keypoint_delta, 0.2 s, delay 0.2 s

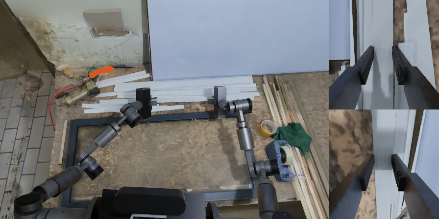R 282 1169 670, -4 80 60, -3 -60 80, 24. L -47 1174 662, 41 73 55, 3 59 -81, 24. Camera 1221, 0 89 46, 100 0 0

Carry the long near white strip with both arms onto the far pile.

R506505511500483523501511485 L505506510500484521502511483
